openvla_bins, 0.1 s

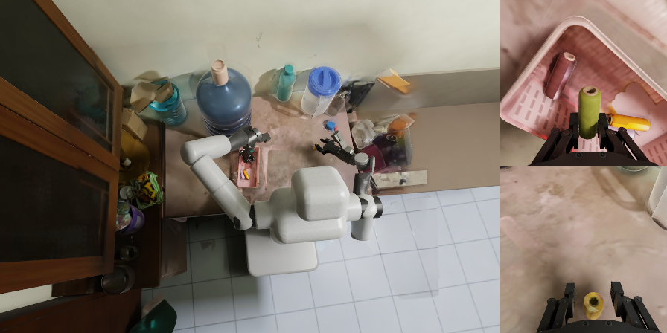R 375 -126 1419, -59 -42 69, 72 -67 20, 38. L -21 -37 1430, -10 36 93, 62 75 -23, 18. Camera 1419, 0 -29 -96

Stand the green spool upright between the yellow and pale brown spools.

128 128 128 128 128 128 135 128 127 126 128 128 128 30
